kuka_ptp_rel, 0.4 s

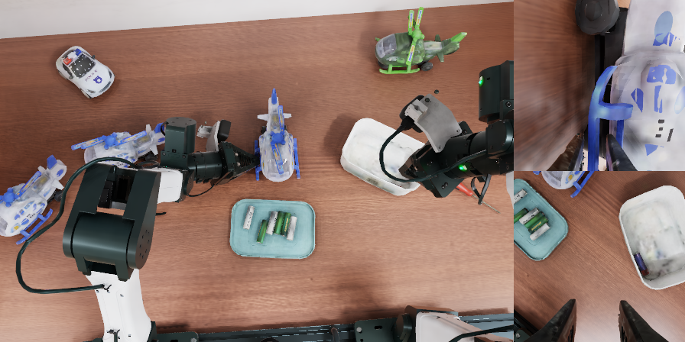R joints -9 80 88 -86 -20 -41, 264 -225 268, 24 30 -92, 59 -80 -11, 26. L joints -13 122 53 21 55 -42, 374 22 29, 18 -89 -43, 1 -43 90, 13. Camera 54 33 900, 32 -2 -95, -6 -100 0

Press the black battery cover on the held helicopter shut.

R: PTP_REL {A1 -6.63, A2 2.74, A3 -4.26, A4 3.58, A5 0.46, A6 -9.28}
R: GRIP(45.3)
L: PTP_REL {A1 0.17, A2 -0.04, A3 0.13, A4 -1.04, A5 -0.39, A6 0.96}
L: GRIP(17.9)
